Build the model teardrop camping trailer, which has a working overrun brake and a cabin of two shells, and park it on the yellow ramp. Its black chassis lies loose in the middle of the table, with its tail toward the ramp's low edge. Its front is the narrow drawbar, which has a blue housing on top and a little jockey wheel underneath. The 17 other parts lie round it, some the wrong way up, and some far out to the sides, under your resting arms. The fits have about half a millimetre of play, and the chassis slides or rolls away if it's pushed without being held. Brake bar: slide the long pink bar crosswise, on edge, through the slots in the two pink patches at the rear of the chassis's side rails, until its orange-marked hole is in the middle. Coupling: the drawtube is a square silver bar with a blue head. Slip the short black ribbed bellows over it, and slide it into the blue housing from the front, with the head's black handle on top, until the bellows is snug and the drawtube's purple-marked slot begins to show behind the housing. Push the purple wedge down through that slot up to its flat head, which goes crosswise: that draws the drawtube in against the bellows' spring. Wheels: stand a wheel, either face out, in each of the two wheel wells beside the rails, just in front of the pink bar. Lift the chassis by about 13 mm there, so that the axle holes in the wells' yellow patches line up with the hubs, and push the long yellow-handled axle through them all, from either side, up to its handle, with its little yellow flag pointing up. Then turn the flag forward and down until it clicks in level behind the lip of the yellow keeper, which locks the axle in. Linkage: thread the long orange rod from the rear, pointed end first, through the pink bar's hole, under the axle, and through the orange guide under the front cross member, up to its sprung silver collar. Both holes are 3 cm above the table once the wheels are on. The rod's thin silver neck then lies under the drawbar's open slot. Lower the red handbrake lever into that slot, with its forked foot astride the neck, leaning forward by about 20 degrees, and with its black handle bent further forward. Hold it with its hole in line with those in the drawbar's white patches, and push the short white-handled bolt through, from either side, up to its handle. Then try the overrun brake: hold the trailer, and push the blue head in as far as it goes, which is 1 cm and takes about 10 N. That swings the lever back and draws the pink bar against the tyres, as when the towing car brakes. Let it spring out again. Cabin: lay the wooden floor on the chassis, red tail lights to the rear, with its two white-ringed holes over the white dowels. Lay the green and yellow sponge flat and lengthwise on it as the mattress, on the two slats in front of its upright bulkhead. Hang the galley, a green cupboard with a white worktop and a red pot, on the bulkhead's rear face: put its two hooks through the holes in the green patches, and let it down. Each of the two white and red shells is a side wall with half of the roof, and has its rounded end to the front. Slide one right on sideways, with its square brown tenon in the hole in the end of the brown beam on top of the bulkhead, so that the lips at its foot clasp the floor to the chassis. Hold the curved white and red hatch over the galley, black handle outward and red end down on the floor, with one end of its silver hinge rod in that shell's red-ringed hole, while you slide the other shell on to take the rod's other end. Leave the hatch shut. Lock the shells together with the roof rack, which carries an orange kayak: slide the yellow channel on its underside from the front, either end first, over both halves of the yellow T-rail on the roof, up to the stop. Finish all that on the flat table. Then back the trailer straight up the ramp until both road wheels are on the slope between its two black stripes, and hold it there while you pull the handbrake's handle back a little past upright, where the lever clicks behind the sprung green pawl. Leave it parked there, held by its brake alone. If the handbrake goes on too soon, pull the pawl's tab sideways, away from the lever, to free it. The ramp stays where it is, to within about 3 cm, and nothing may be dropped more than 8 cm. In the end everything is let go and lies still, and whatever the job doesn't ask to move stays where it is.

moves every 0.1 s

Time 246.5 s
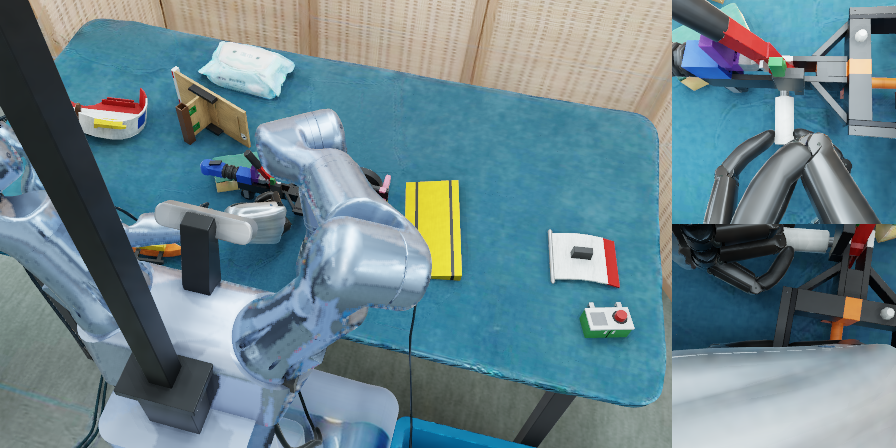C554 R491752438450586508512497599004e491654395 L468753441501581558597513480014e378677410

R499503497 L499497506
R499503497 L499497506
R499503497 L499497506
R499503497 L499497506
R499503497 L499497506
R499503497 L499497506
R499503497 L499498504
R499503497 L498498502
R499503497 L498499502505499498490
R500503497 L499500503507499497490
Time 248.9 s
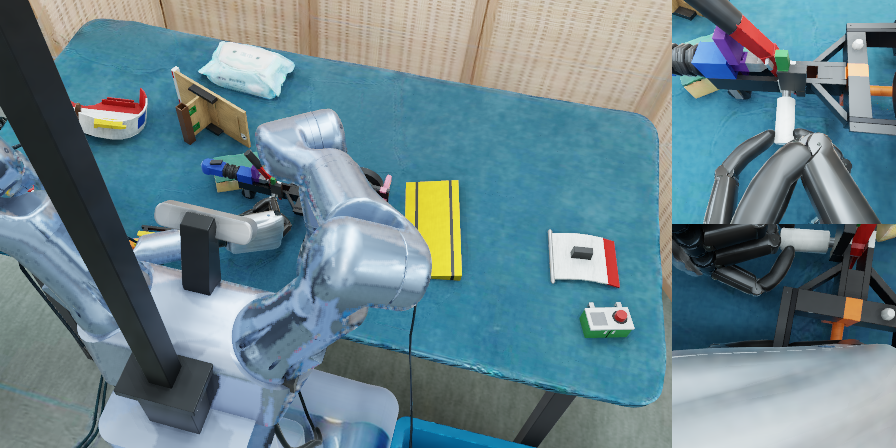C554 R491752438450586508512497599004e491654395 L468754442505570571598510483014e381684404

R498503497 L498502500500499501519
R499503497 L498502500500500501519
R499503497 L499502500499500501515
R500503497 L500502499499500500505
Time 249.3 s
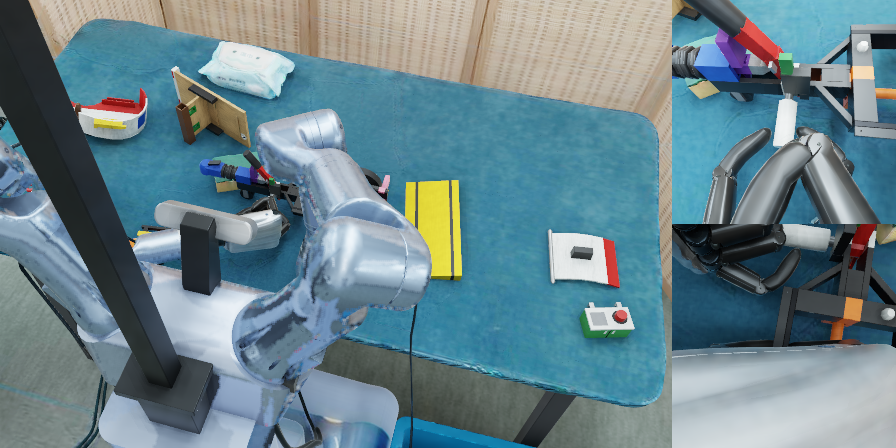C554 R490752438450586508511497599004e491654395 L467754442504570571598511484023e381684404

R500503497 L502501498
R500503497 L502501497
R500503497 L501501497
R500503497 L501501498
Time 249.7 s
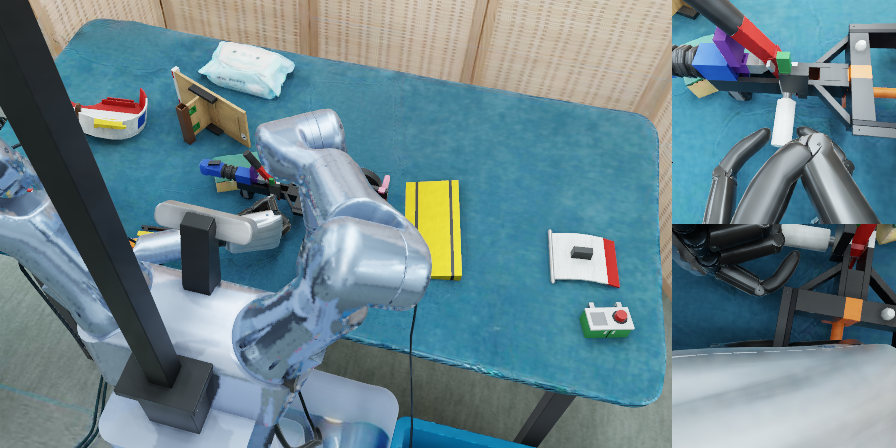C554 R490752438450586508511497599004e491654395 L467754442504570571598511484023e381684404

R501503497
R501503497
R500503497
R501503497
R501503497
R501503497
R501503497
R501503497 L499500500500503501500
R501503497 L498500500500507501500
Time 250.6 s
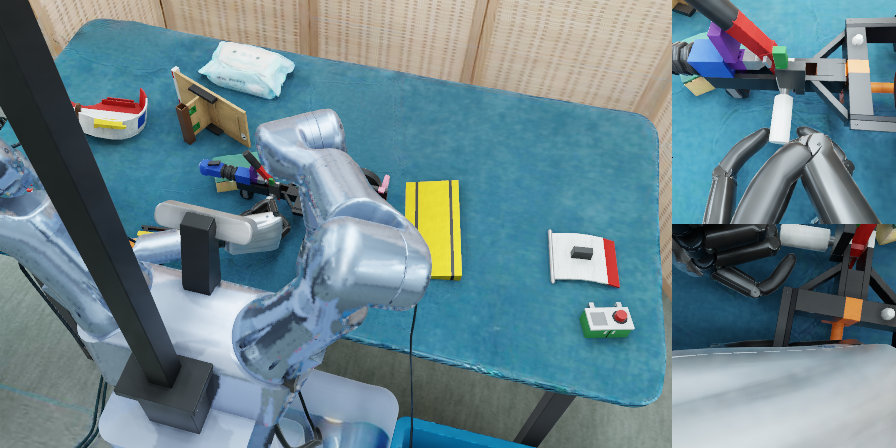C554 R490752438450586508511497599004e491654395 L467755441506571570598511481023e381684405

R501503497 L497499502501508501500
R501503497 L497499502501508501500
R501503497 L498499501501505500473
R501503497 L499498502501502500473
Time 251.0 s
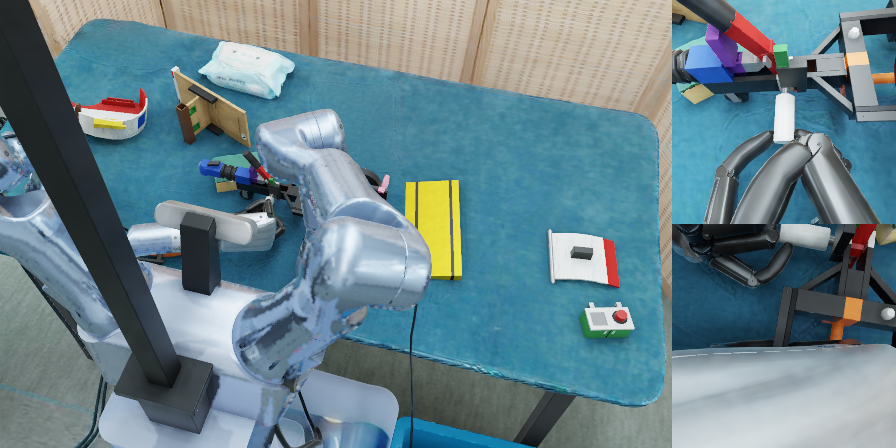C554 R490752438449586508511497599004e491654395 L466755442511571570595512473013e382681408

R501503497 L500499501500500500490
R501503497 L501499501501500500490
R501503497 L500499501501500500490
R501503497
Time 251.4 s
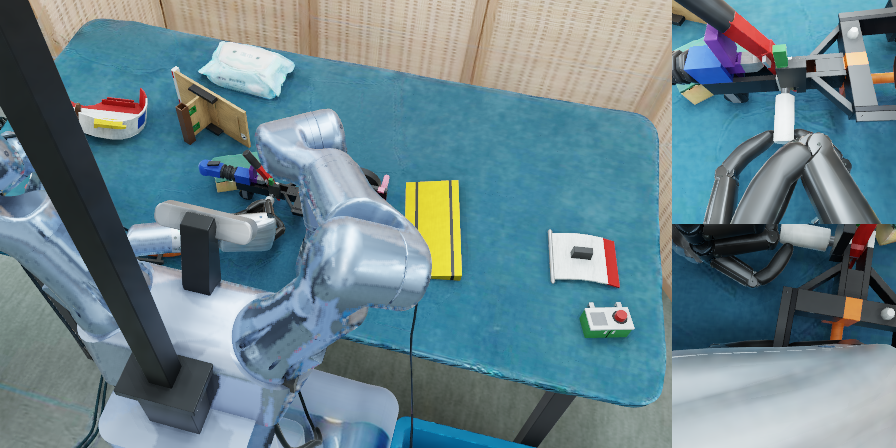C554 R490752438449586508511497599004e491654395 L466755442511571570595512473013e382681408

R501503497
R501503497
R501503497
R501503497
R501503497
R501503497
R501503497
R501503497 L501499502
R501503497 L502499504
R501503497 L502499506
R501503497 L502499507
R501503497 L502500507
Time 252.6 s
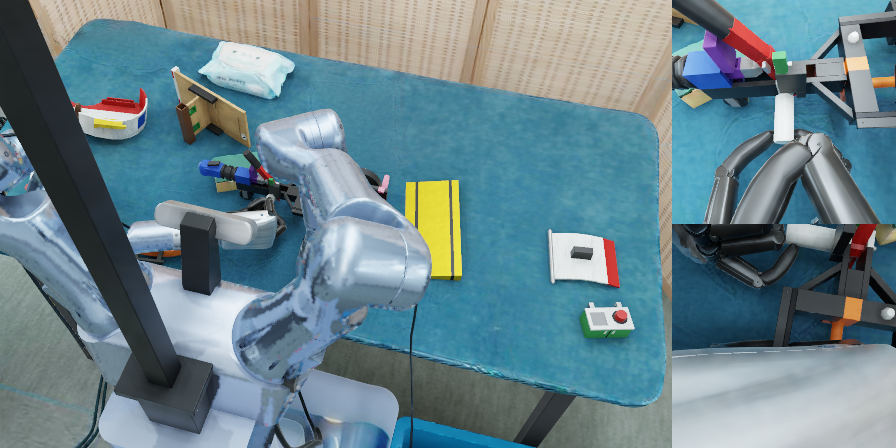C554 R490752438450586508511497599004e491654395 L467755443511571570595512472013e382681409

R501503497 L502500507
R501503497 L502500507
R501503497 L502500507
R501503497 L501500505
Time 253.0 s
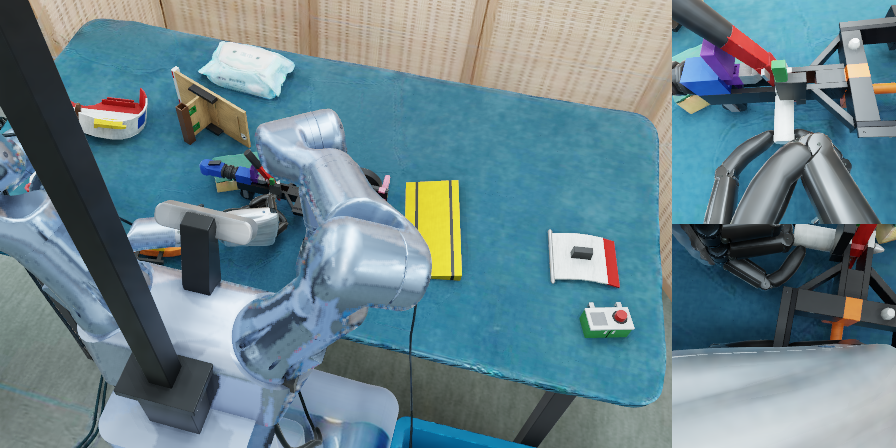C554 R490752438450586508511497599004e491654395 L468755444512571570595512472013e383681409

R500503497 L500500500
R500503497
R500503497
R500503497
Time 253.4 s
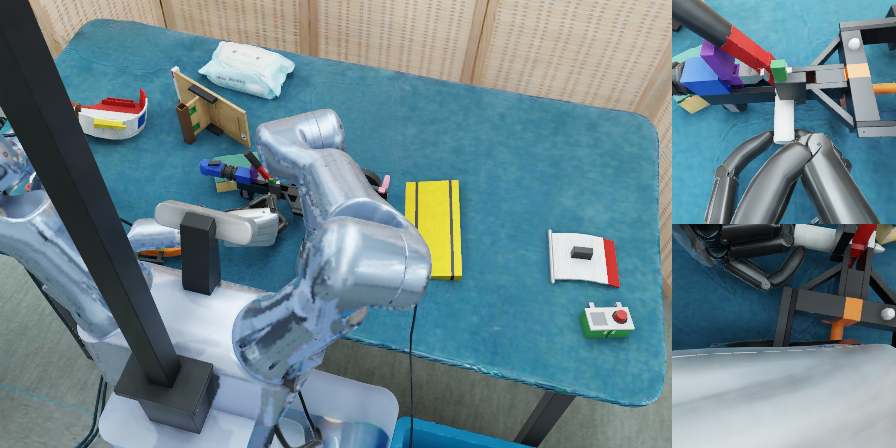C554 R490752438450586508511497599004e491654395 L468755444511571570595512472013e383681409

R500503497
R500503497 L501500502
R501503497 L501499503
R500503497 L502499504
R500503497 L500500500
R500503497 L500500500
R500503497
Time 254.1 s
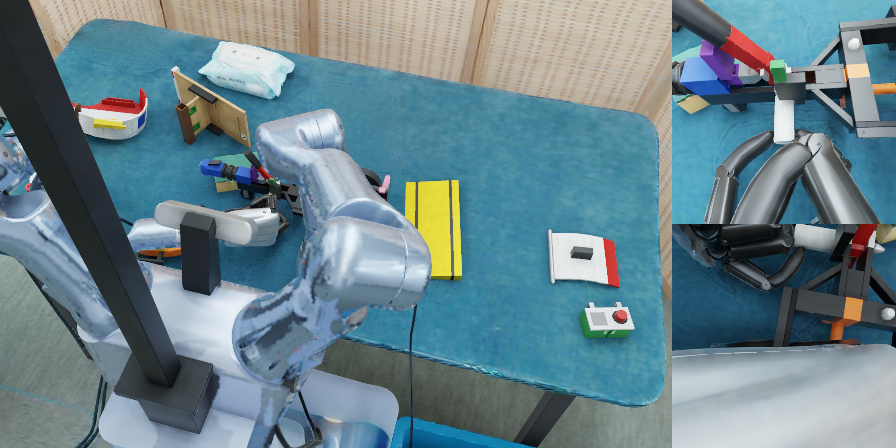C554 R490752438450586508511497599004e491654395 L468755444511571570595512472013e384681409

R500503497
R500503497
R500503497 L500500501500500500531
R500503497 L500500501500500500531
R500503497 L500500500500500500521
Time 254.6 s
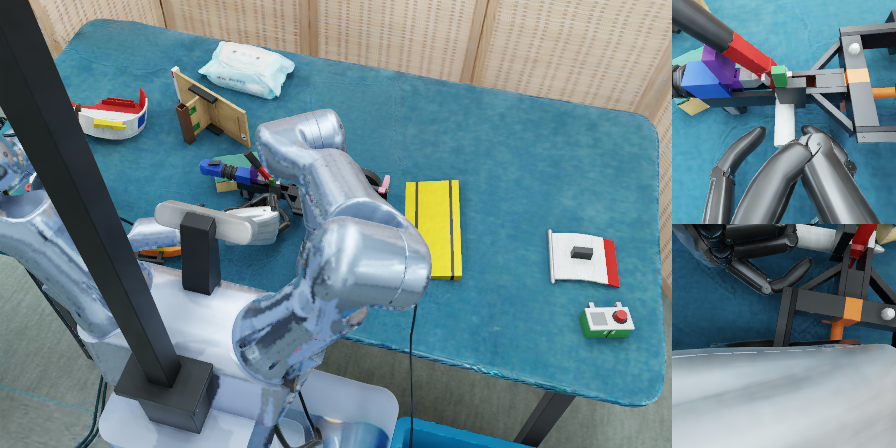C554 R490752438450586508511497599004e491654395 L468754445511570570596512473032e384681409

R500503497 L500501498499501500506
R500503497 L500501498
R500503497
R500503497
R500503497 L499496496
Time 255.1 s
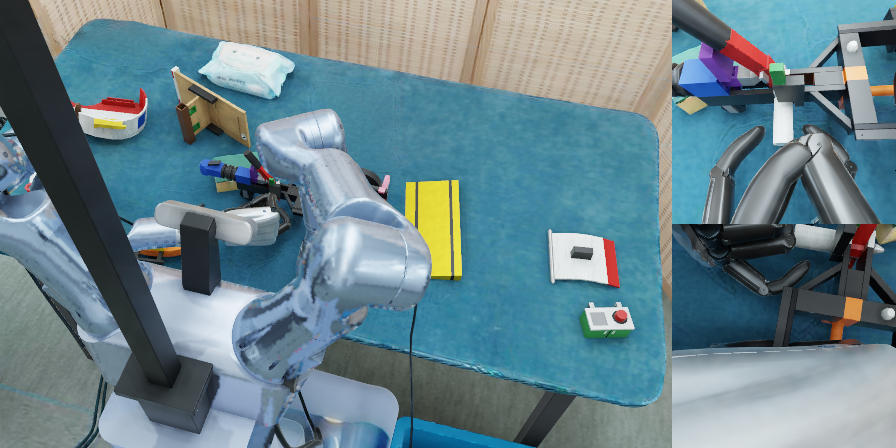C554 R490752438450586508511497599004e491654395 L468754444512571570595512472034e383680409

R500503497 L498492493
R500503497 L498484488
R500503497 L497478485
R500503497 L495471493495496497500
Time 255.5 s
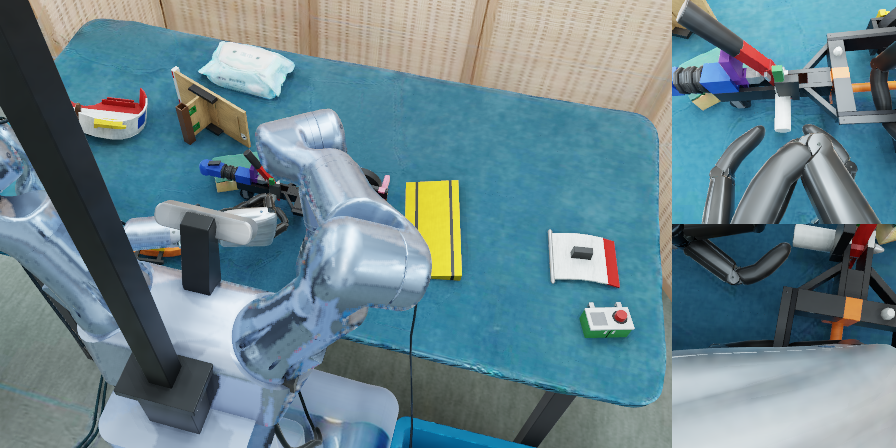C554 R490752438450586508511497599004e491654395 L467747439512571570595511472034e377676410

R500503497 L492467502491493495500
R500503497 L490466508488491493512
R501503497 L489469508486491492512
R501503497 L489474509485490491508
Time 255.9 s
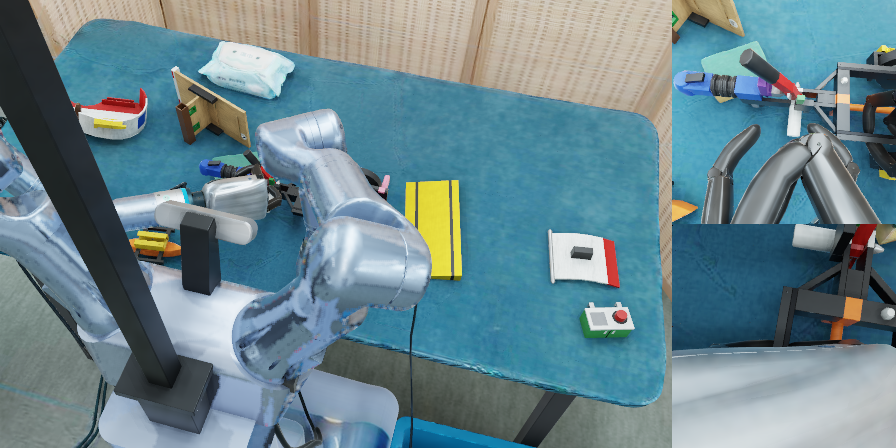C554 R490752438450586508511497599004e491654395 L463734442512581558599497483042e369668412

R500503497 L489478509485490491500
R501503497 L489482508485490491500
R501503497 L489483509486490491500
R501503497 L489486509486489491500
